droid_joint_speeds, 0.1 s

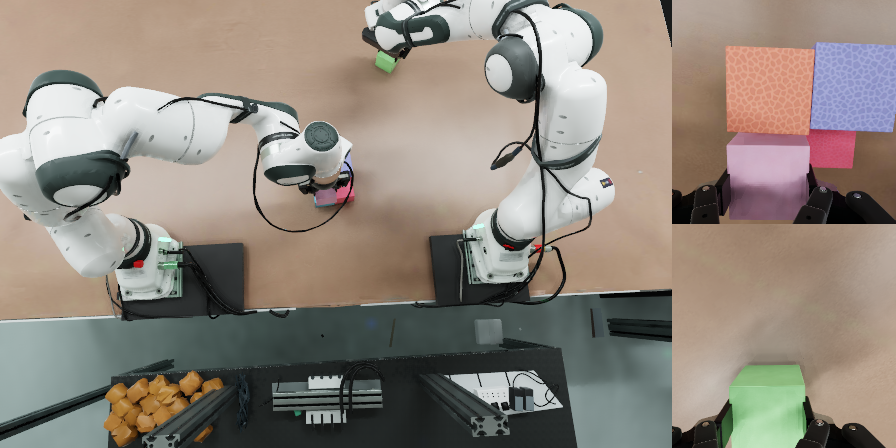R joints 17 37 9 -101 -8 139 -114, 595 -239 55, 0 0 -100, 58 82 0, 58. L joints -56 18 -21 -126 7 142 -90, 127 -13 112, -3 -1 -100, 14 -99 0, 59. Camera -200 -25 1242, 20 -1 -98, -5 -100 0

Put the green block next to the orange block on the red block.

[-0.02, -0.14, 0.03, -0.09, 0.02, -0.03, -0.03, 0.80, 0.02, 0.01, -0.02, 0.01, 0.02, -0.01, -0.01, 0.79]
